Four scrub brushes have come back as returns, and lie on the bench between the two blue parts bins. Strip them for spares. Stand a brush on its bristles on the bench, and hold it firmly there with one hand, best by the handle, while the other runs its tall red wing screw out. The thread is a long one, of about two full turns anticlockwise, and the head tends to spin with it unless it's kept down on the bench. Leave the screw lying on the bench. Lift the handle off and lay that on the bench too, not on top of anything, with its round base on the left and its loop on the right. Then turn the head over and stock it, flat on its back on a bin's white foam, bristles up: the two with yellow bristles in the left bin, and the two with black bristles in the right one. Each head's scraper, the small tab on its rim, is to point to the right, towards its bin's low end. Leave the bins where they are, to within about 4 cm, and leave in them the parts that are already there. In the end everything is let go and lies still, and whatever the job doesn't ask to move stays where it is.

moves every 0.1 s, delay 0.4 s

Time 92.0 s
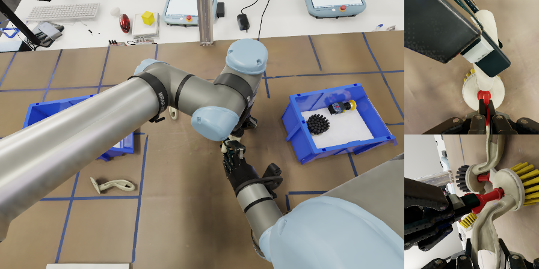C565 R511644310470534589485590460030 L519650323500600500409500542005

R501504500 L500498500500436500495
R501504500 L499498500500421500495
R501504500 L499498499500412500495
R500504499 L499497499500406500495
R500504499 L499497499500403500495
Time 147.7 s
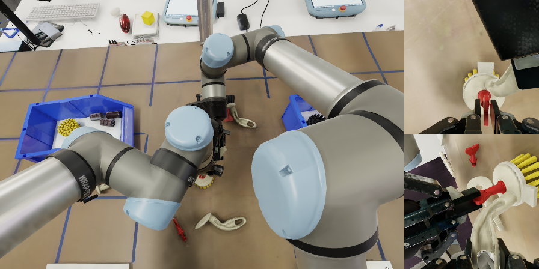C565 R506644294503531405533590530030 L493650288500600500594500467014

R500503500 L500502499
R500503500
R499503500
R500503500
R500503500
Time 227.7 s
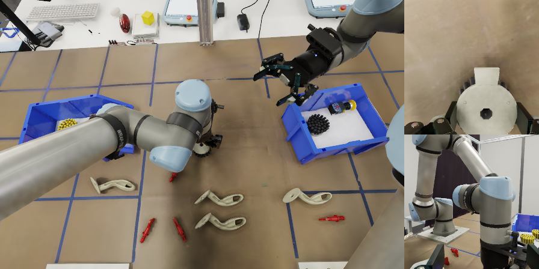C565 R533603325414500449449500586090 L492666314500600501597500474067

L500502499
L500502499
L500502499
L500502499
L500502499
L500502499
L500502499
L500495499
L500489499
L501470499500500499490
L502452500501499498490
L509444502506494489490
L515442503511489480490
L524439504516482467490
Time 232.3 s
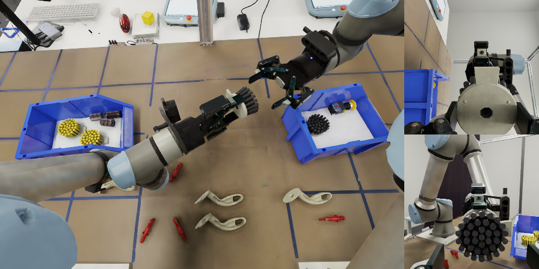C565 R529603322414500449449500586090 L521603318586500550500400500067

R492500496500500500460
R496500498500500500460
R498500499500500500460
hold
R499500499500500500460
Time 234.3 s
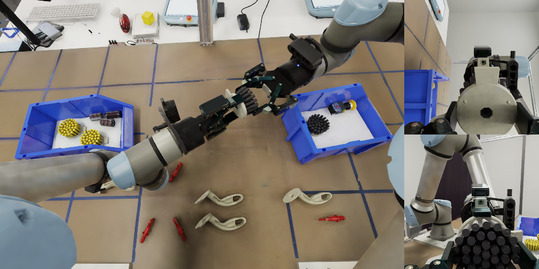C565 R521603317414500450450500586070 L521603318586500551500400500067

hold
hold
hold
hold
hold
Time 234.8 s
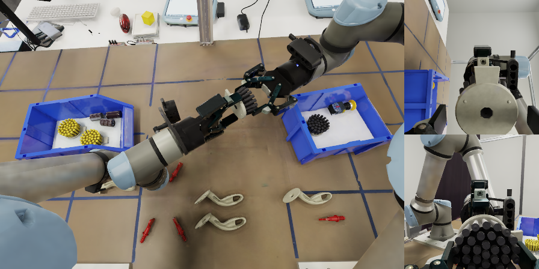C565 R521603317414500450450500586070 L521603318586500551500400500090

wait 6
R503500501 L497499499
R505500503 L495499497
R518501510 L479499488
R530501516499500498490 L463499478
R545505515494501486490 L461493476498500504500
R556508512489501474490 L464487476496500507500
R572514507483506456490 L475474481492500515500
R560511504485506460490 L484476487492500513500
R572514502481511448490 L491468489489500519500
R583516501479518441490 L492464490487500523500
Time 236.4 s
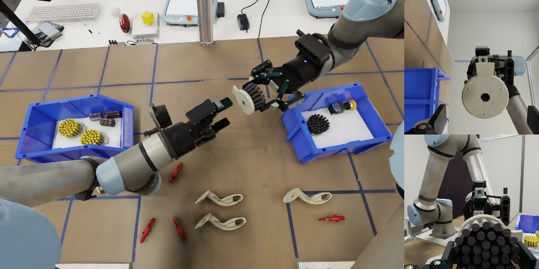C565 R527603320414502450450504586070 L514603314586501551501400501090

R596519501477525432490 L492460491485500527500
R578515501482522444490 L493466490487501523500
R585516501483530442490 L488466489485501525500
R592517501485536439490 L482465488484501527500
R602519501487546435490 L472468488482501530500
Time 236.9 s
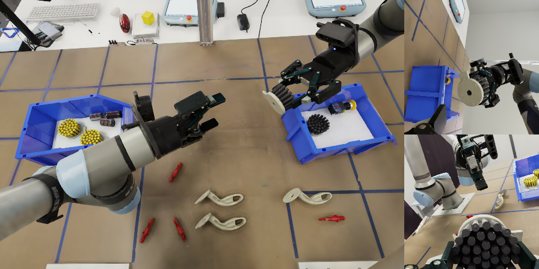C565 R548607321419533452467540585070 L509595311584520550517402511090

R610520501490553433490 L464471487481501532500
R615520502495561434490 L451478486480501534500
R617519502501566436490 L441484485480501535500
R611517502507565443490 L428493484479501535500
R604515502511563450490 L418500484479500535500
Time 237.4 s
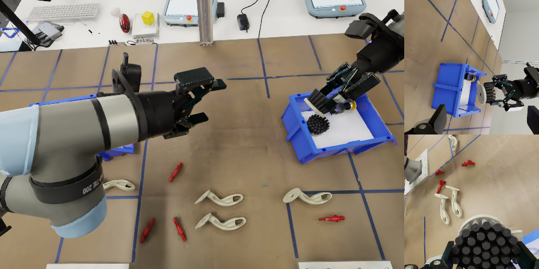C565 R575613321440572465527559576070 L505585309575549544542413525090

R579510501512548463490 L406509485479500534500
R556506500510535474490 L397516485480500534500
R533503499507521485490 L387523486480501534500
R518501499504512492490 L380529486480501534500
R509500499502506496490 L379533487480501532500
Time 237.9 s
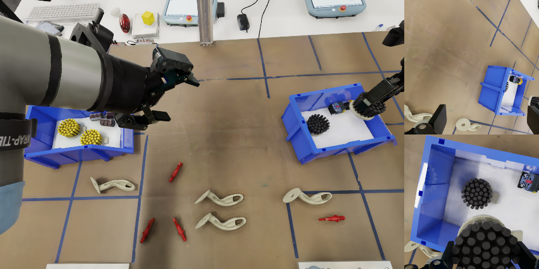C565 R609619321483598491592519534070 L487582306551580530569441541090

R504500500501503498490 L381535488481500531500
L404529490485500524500
L427522492488500518500
L454514495492500511500
L474507497496500506500
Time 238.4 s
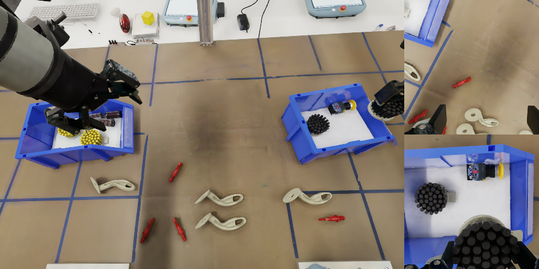C565 R619621321499600499599501512070 L454589303519597512584478549090

L486504499498500503500
L493502500
L496501500
L498501500
hold
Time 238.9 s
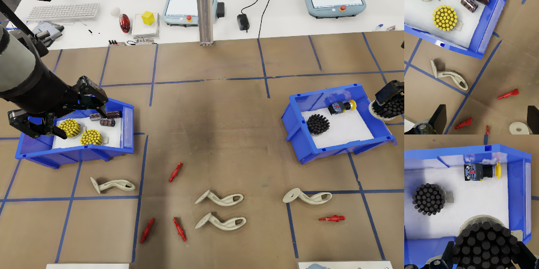C565 R620621321500600500599500510070 L433596301501600501586499551090

hold
hold
hold
R500510500
R500521500501499500490
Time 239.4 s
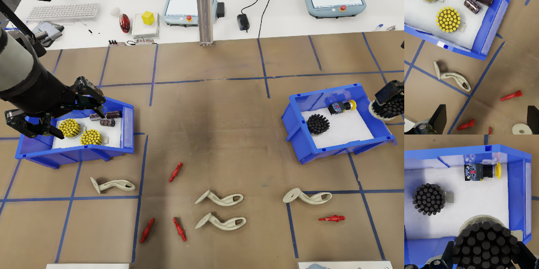C565 R620621321500600500599500511070 L432596301500600500586500551090

R500540500
R500556500501499499490
R501566500
R501571500
R500573500
R500574499
R500563499
R500552499
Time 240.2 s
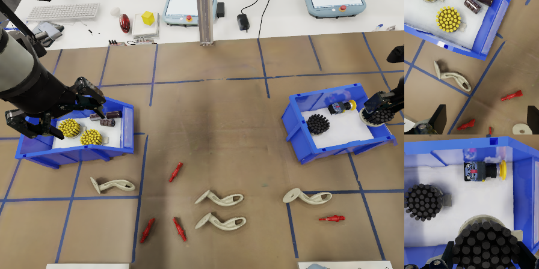C565 R620632321501600501599499512070 L432596301500600500586500551090

R500538499
R500527499
R500518499
R500511500
R500506500500500500514
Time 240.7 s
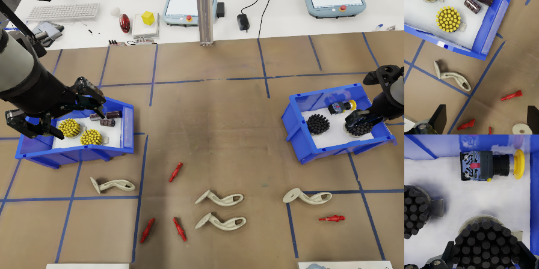C565 R620652321501600501599499512070 L432596301500600500586500551090

R500504500500500500514
R501502500500500500514
R501502499500500500514
R501502499500500500514
hold
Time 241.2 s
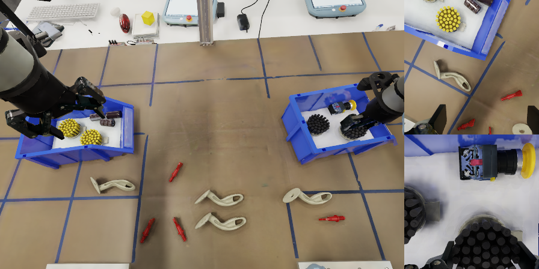C565 R620657321501600501599499512070 L432596301500600500586500551090

hold
hold
hold
hold
hold
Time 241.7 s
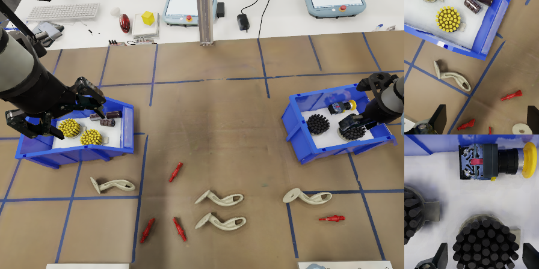C565 R620658321501600501599499512083 L432596301500600500586500551090

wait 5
R499497501
R499495501
R500478501
R500460501
R500435501
R500415500
R499405500
R499402500
R499419499
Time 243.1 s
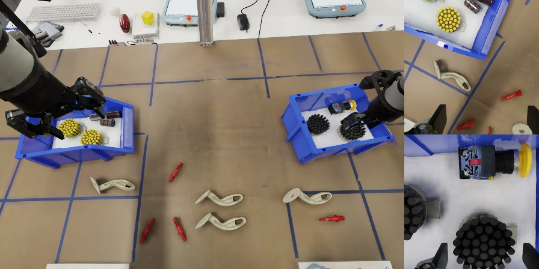C565 R620654321501600501599499512083 L432596301500600500586500551090

R499438499
R499460499
R500477500
R500488500
R500494500
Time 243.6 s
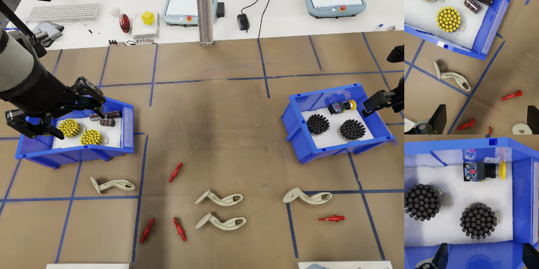C565 R620628321501600501599499512083 L432596301500600500586500551090

R500497500
R500498500
hold
hold
hold
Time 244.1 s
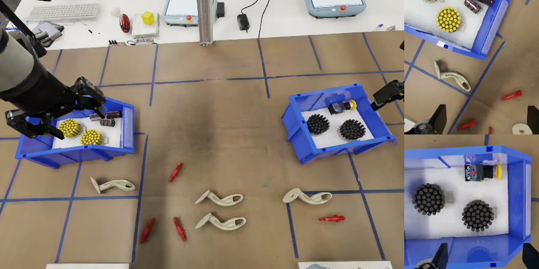C565 R620621321501600501599499512083 L432596301500600500586500551090

hold
hold
hold
hold
hold
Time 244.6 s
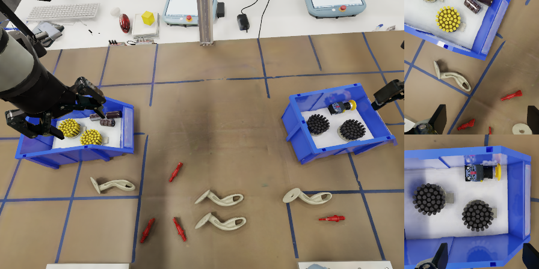C565 R620620321501600501599499512083 L432596301500600500586500551090

hold
hold
hold
hold
hold
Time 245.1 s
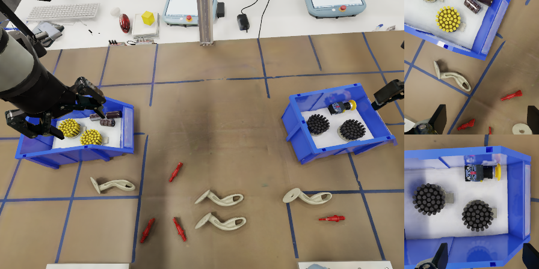C565 R620620321501600501599499512083 L432596301500600500586500551090

hold
hold
hold
hold
hold
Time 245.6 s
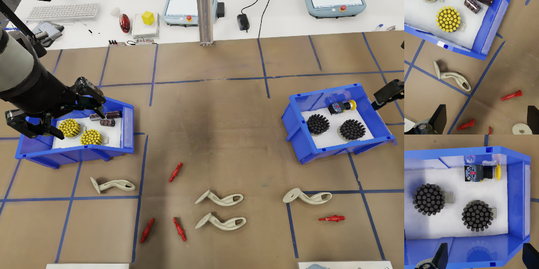C565 R620620321501600501599499512083 L432596301500600500586500551090

done
